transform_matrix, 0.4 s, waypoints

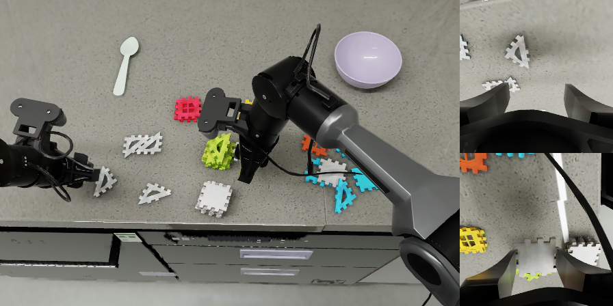R 327 -18 88, 3 20 -98, -97 26 2, 47. L 288 299 90, 43 -13 -89, 20 98 -5, 62. Camera 4 -5 715, 45 4 -89, 2 -100 -3
right matrix: -0.256 -0.966 0.033 0.327 -0.946 0.257 0.195 -0.018 -0.197 0.019 -0.980 0.088; gripper: 0.047
left matrix: -0.880 0.195 0.433 0.288 0.153 0.980 -0.130 0.299 -0.450 -0.049 -0.892 0.090; gripper: 0.062

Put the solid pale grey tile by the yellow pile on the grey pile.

right matrix: -0.253 -0.967 0.013 0.257 -0.949 0.251 0.191 0.044 -0.188 0.036 -0.981 0.069; gripper: 0.002
left matrix: -0.880 0.191 0.435 0.288 0.154 0.981 -0.120 0.300 -0.450 -0.039 -0.892 0.090
